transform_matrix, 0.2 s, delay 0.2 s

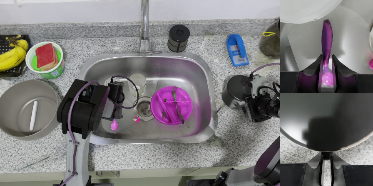R 265 -383 201, 43 13 -89, 29 -96 0, 8. L 349 138 20, 44 -5 -89, -14 -99 -1, 16. Camera -4 37 1024, 41 -1 -91, -3 -100 0
right matrix: 0.852 0.292 0.434 0.265 0.261 -0.956 0.132 -0.383 0.454 0.001 -0.891 0.201; gripper: 0.008
left matrix: 0.885 -0.137 0.444 0.349 -0.127 -0.991 -0.051 0.138 0.447 -0.011 -0.895 0.020; gripper: 0.016

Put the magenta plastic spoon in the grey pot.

right matrix: 0.861 0.289 0.418 0.263 0.255 -0.957 0.137 -0.382 0.439 -0.012 -0.898 0.199; gripper: 0.000
left matrix: 0.870 -0.128 0.476 0.331 -0.114 -0.992 -0.060 0.141 0.480 -0.002 -0.877 0.078; gripper: 0.000
